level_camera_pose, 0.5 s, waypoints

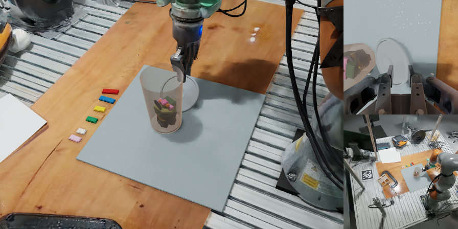R -5 666 744, -9 98 -16, 45 18 88, 29. Camera 739, -4 74 67, 100 6 0
R499666436491598484545518588029

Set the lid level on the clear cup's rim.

R497665432480590461540544580029
